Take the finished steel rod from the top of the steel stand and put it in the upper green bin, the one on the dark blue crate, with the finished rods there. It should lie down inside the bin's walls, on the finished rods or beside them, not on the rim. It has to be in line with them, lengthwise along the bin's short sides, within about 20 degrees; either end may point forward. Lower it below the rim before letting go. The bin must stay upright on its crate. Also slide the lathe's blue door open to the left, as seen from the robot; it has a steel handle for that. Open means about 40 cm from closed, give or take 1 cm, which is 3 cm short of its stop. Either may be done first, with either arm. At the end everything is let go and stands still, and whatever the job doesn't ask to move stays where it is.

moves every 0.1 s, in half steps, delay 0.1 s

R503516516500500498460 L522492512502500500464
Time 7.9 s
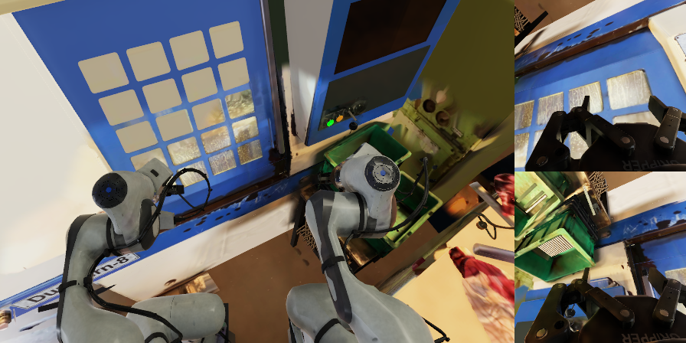C556 R554686371498586551400501495088e548648219 L420690363496587549400499494089e443646214

R505532532498498498460 L544482523506500499464
R506548546497498496460 L569474537508500497465
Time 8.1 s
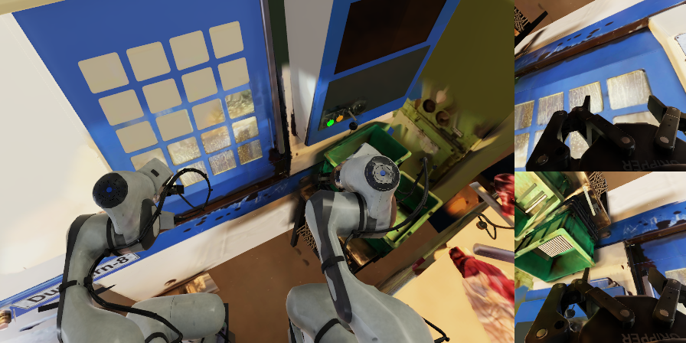C556 R554687371498586551400501495080e548647220 L421690364496587549400499494078e443646214

R505560556497496496468 L587466546509500494483
R506564560497496494483 L592464551509500494500
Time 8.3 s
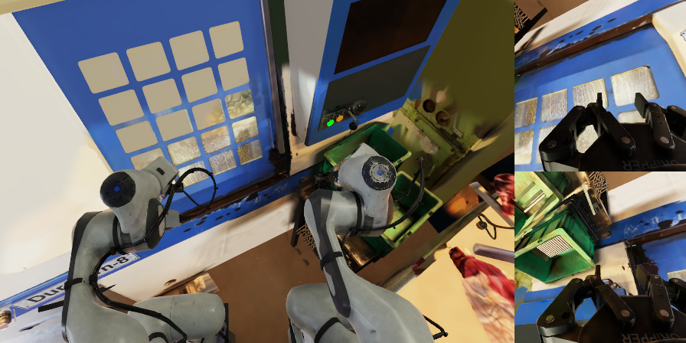C556 R554690374498586551400501495052e548645222 L425688365495586551400498493053e443646214

R504566560497494494493 L593460555509500492500
R504568560499494494500 L591460558509500492500
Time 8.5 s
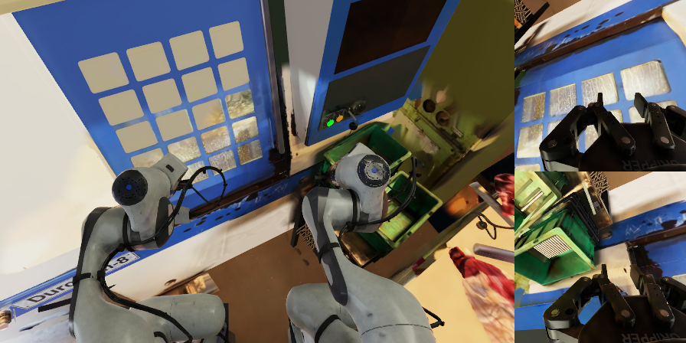C556 R554693377499586551400502495041e548642225 L430687367495585552400499493052e443646215

R502566559501494496500 L591460558509500492500
R499570555501494496500 L591460558509500492500
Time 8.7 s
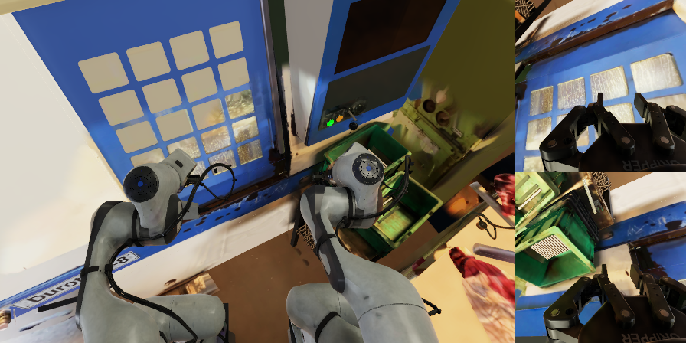C556 R554699382499586550400503494040e548637231 L437684371496583555400499493052e442644217

R499572553501492496500 L593460559509500490500
R496572549501492496500 L593460557507500491500
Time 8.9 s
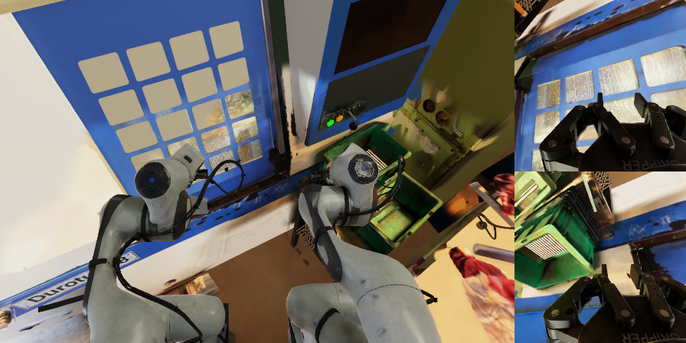C556 R554704385499586551400503493040e548633236 L443681375496582557400500493052e443642219

R496574545501492496500 L593460557507500491500
R495576543501494496500 L595460559507500491500
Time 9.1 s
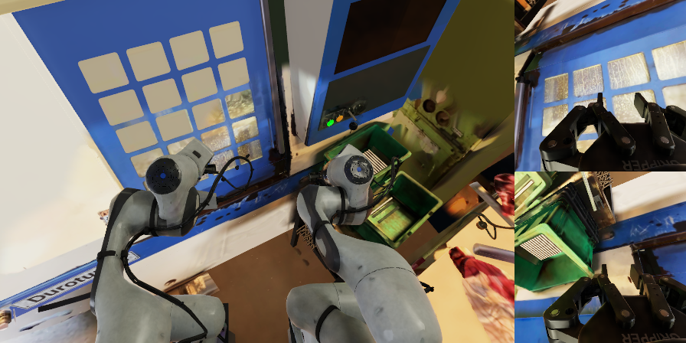C556 R553710388499586551400504492040e549630241 L449679378497581559400501493052e443640221

R496576539503494495500 L595460557509500490500
R498580535503494493500 L595460559509500490500
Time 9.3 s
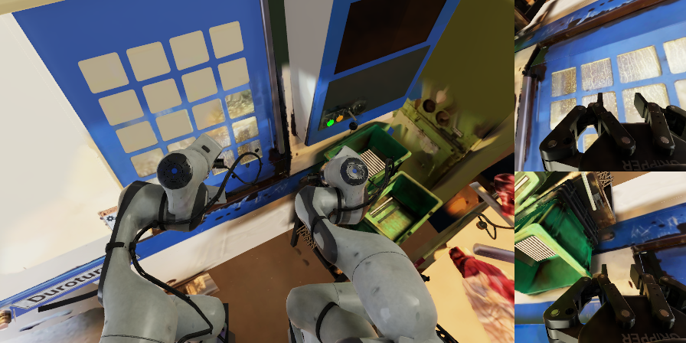C556 R553715391499586551401505491040e549627247 L455676381497579561400502492052e444637224

R497584531503492493500 L597460557509502490500
R498584527501492494500 L595462557507502493500
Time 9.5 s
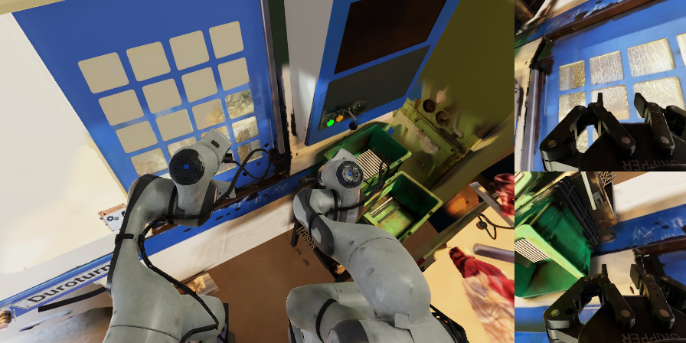C556 R552719393500586552401505491040e549625251 L460675384497578563400503492052e445636226

R501586520501492494500 L595460557507500493500
R504586513499494494500 L593460559507500491500
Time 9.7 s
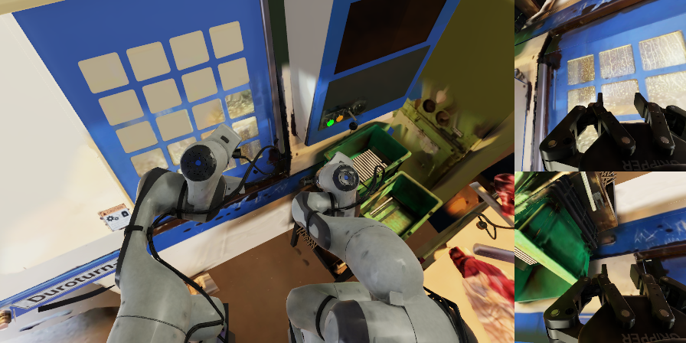C556 R552725394500585552401507489040e549623258 L466672387498576564400504493052e446634229

R508584509499494494500 L589460560509500492500
R511584502497494492500 L585460561509500492500
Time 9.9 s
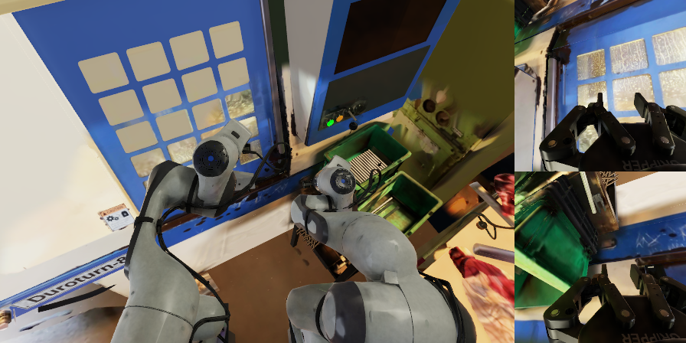C556 R552733395501586552401508488040e549621266 L475669390500575566400506493052e447631233

R516584499496494490500 L583460561509498492500
R522584496496494490500 L583460561509498494500
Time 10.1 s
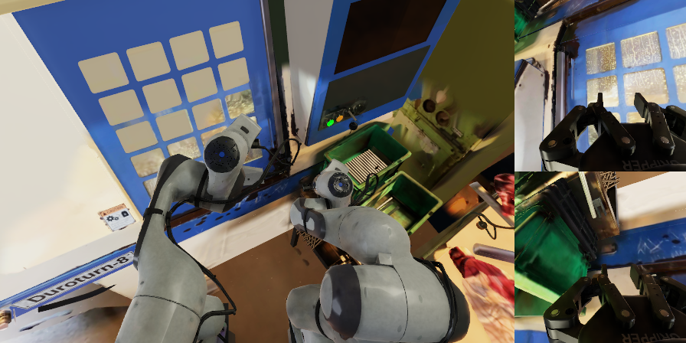C556 R552738395501586551401509488040e549620271 L479668393501574568400507494052e448630235

R529582491494494491500 L583458561509498494500
R534582486492494491500 L584456563509498494500
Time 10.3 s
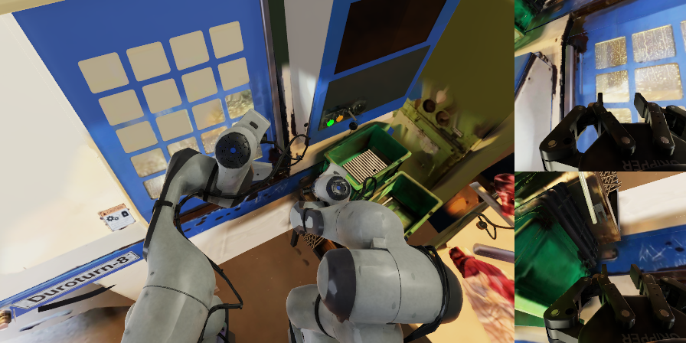C556 R553745395502587550402510486040e548620279 L487665397502572570401509494052e451628239

R534580484490494490500 L582456563510498496500
R539578479490494490500 L579464570510498496500
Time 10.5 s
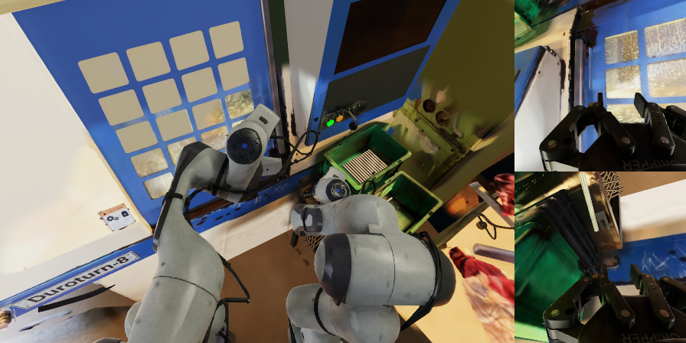C556 R555751393503588548402512485040e548620285 L494663400503570571401510494052e453627243

R543576477488496490500 L578472578508498499500
R541572477488496492500 L575480581508498499500
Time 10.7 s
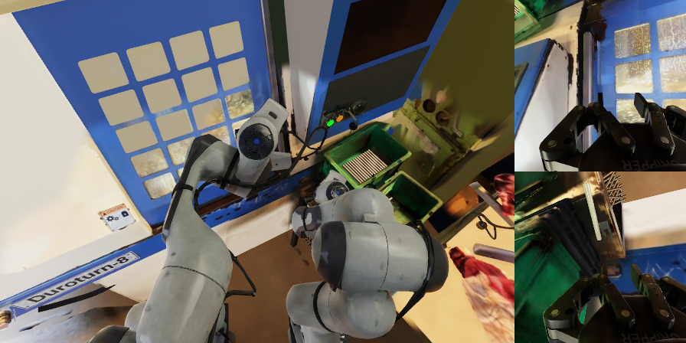C556 R557755392504589546402513484040e547620290 L498661402503569572401511494052e455626246

R542570475488496492500 L564496591
R544568474487496494500 L554508594
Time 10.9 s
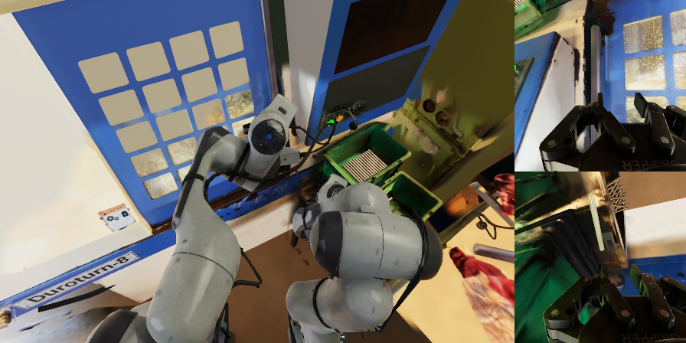C556 R560762389506591542403515482040e548621296 L505661408502568574401511493052e458625252

R543564477487498494500 L546516594
R534548486491498495500 L533512576
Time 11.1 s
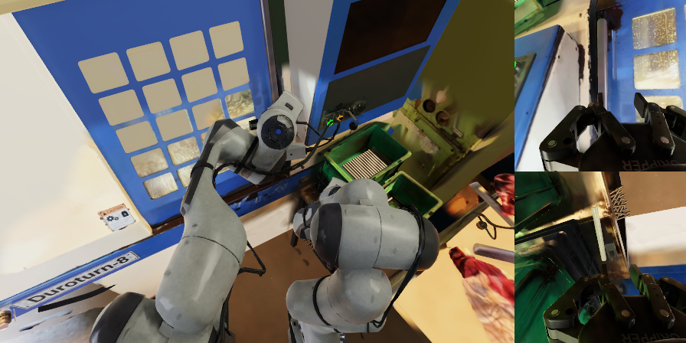C556 R563767386507592538403515480040e548622300 L508662413501567574401510493052e459624258

R533538492493498495500 L525512565
R532532495493498497500 L518510556
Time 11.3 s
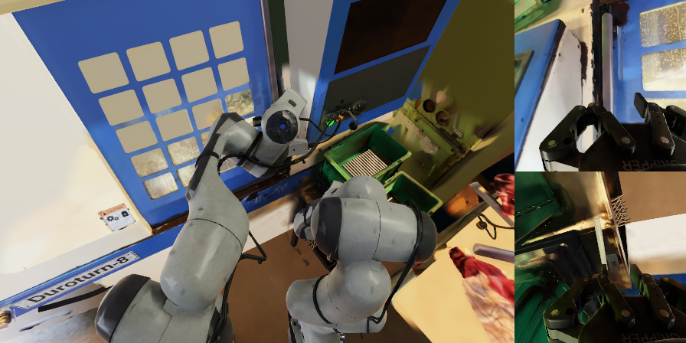C556 R564771384507593535403516480040e549623304 L510665418502567574401511493052e460623264

R534528494493500497500 L512510549
R534526494493500497500 L511510543
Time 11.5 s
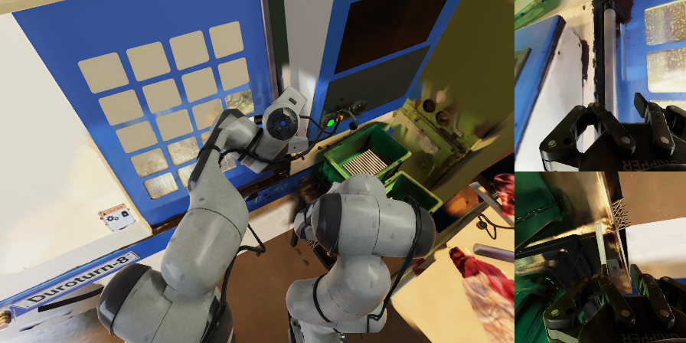C556 R566773383508594534403515479040e550623306 L511666421502568574401511493052e459622268

R530522495495498497500 L511506539
R526520498495498497500 L510504535
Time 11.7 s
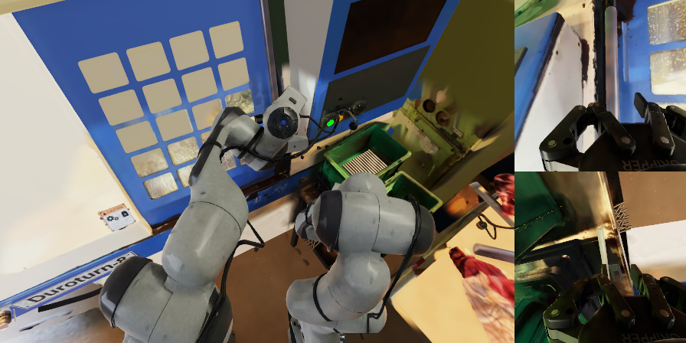C556 R567775382508594532403515479040e550624307 L511668423502568574401511492052e459622271

R524518498 L510500533
R522516498495498497500 L509500531
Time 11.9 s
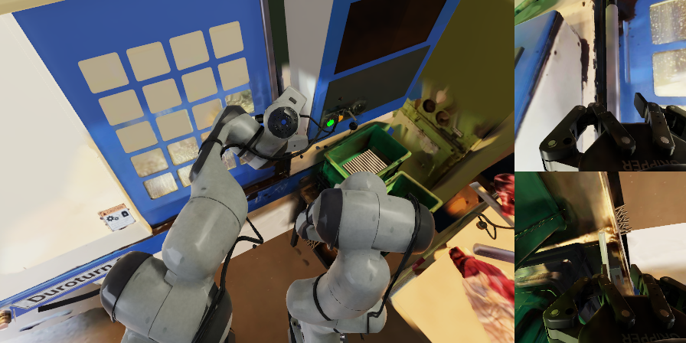C556 R568776381508595531404515478040e551624308 L512669425502568574401511492052e459622273

R522514498 L509500529
R522514500 L509500529
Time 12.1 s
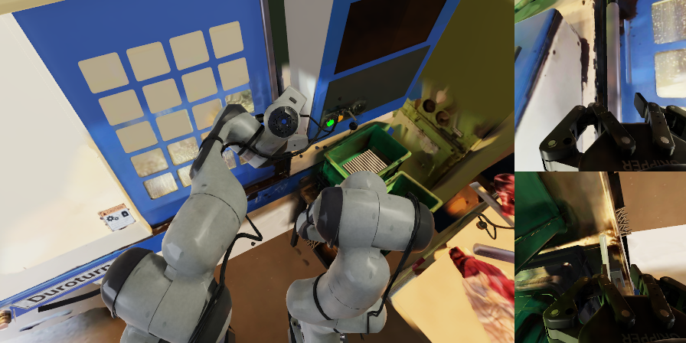C556 R569777381508595530404516478040e551625309 L512670426502568574401511492052e458622274

R517510503 L508496523
R515508506 L507492519
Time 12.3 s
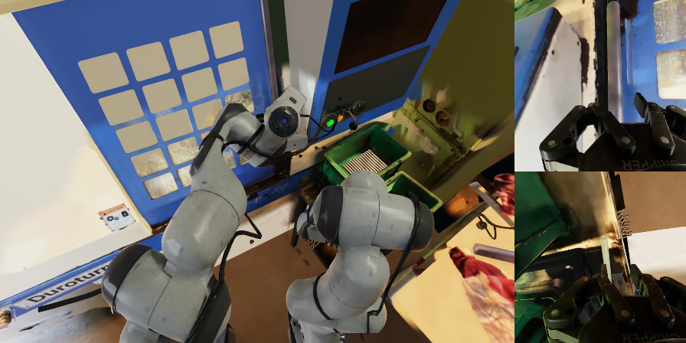C556 R569778380509595529404516478040e551625310 L512671427502568574401511492052e458622276

R515504506 L507488517
R515502506 L507488515
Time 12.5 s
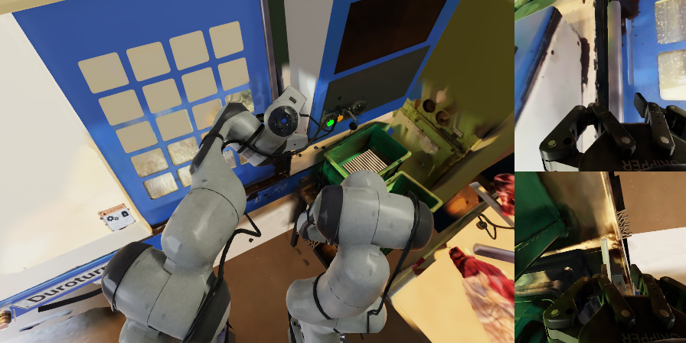C556 R569778380509595529404515477040e551625310 L512672428502568574401511492052e458622276

R515502506 L504488513
R515502506 L504490511
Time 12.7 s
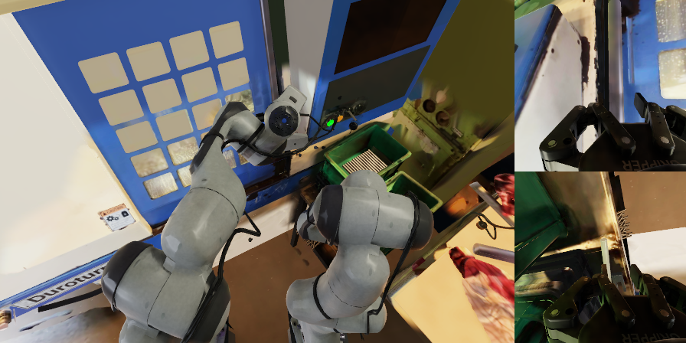C556 R570778380509595529404515477040e551625310 L512671428502567574401511493052e458622277

R513502506 L503494508
R509502505 L503498506
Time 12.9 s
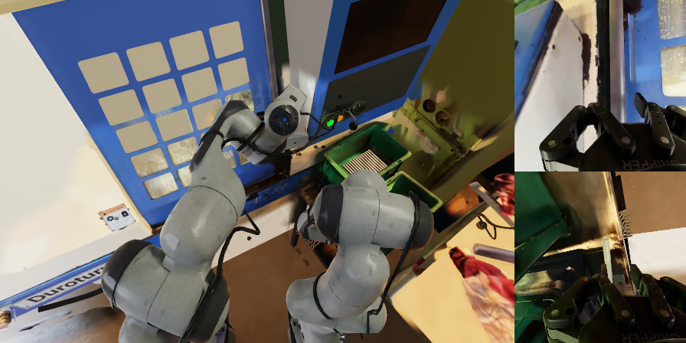C556 R570778380509595529404516477040e551625311 L513670429502567575401511493052e457621278

R505502503
hold
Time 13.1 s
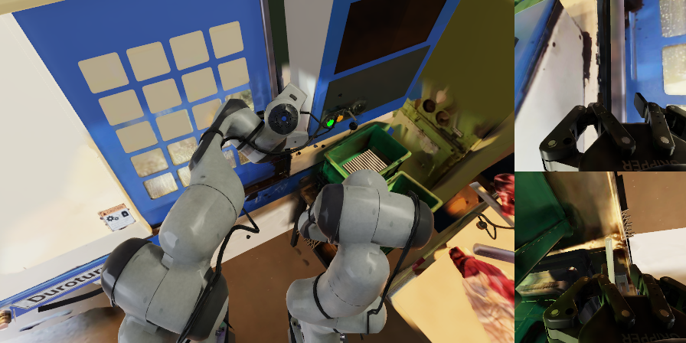C556 R571778381509595529404516477040e552626311 L513670430503567575401512493052e457621278

hold
hold
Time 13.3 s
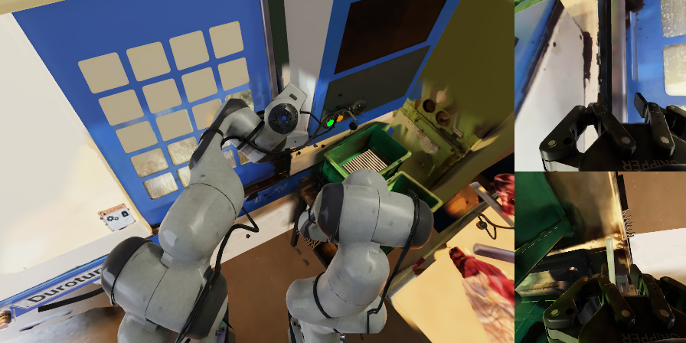C556 R571779381509595529404516477040e552626312 L513670430503567574401512493052e457621279

hold
hold
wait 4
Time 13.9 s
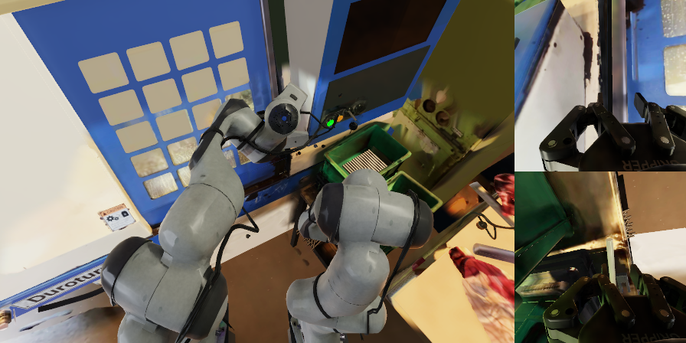C556 R572779381509595529404516477040e552626312 L513670430503567574401512493052e457621279

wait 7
R500504500 L496500503
R504508501 L495502507
R506512501 L495502509
R508518501 L497502509
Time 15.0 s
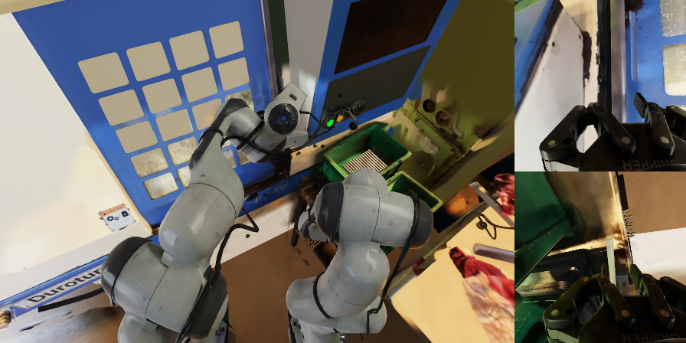C556 R572779381509595530404517477040e552626312 L512670430502567575401512493052e457621279

R512522500 L501502506
R512526502 L505502505
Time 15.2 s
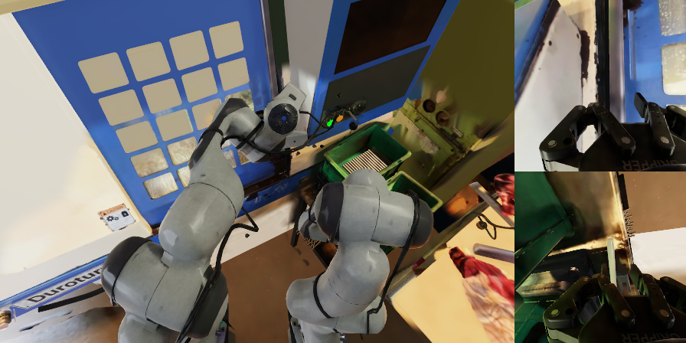C556 R572779381510595530404517478040e552626312 L512670430502566575401511492052e457621279

R511528502 L505502505
R509530505 L505502505
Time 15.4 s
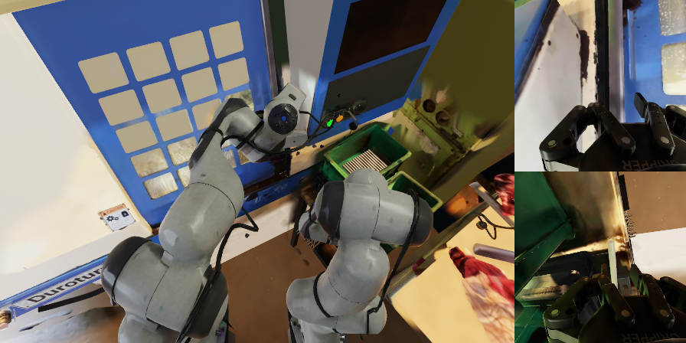C556 R573780381510595530404517478040e553627313 L512670430502566575401511492052e457621279

R507528505 L505500505
R505528505 L505500505
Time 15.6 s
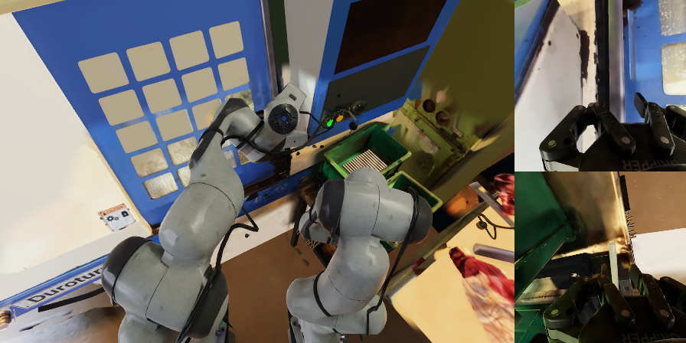C556 R573781381510595530404517478040e553627315 L512670431502566575401511492052e457621279

R503526506 L505502503
R503524506 L505504503
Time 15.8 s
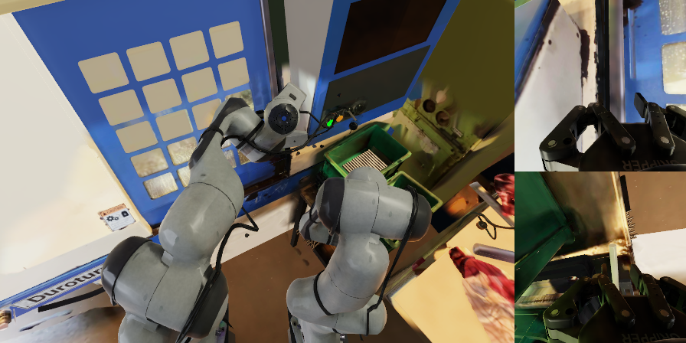C556 R573782381510595530404517478040e554628317 L512670431502566575401511492052e457621279

R503522506 L503504504
R501522504
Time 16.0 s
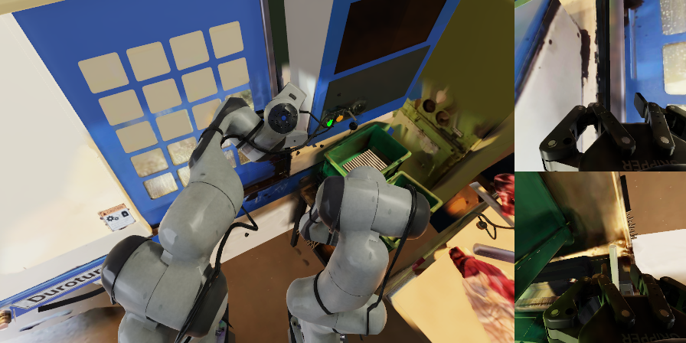C556 R573783381510595529404517478040e554629318 L512670431502566575401511493052e457621280

R501522504
R501522504
